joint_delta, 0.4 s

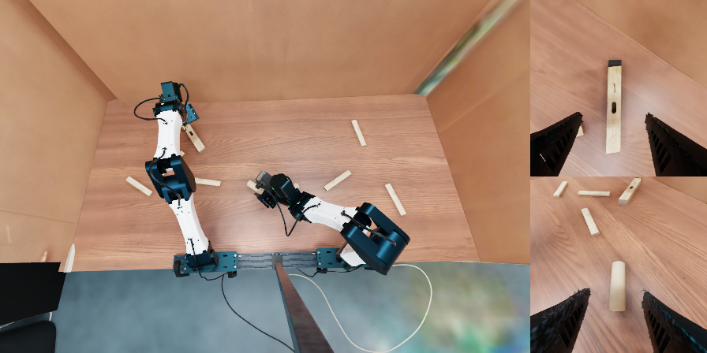R joints 46 94 37 15 -6 -6, 270 47 78, 45 59 -67, 80 -60 1, 62. L joints 10 141 129 -51 -10 -19, 575 376 123, 42 26 -87, 52 -86 0, 76. Camera 28 25 917, 33 1 -94, -3 -100 -2

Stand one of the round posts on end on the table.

R502504512509496500499 L505509508500493494500
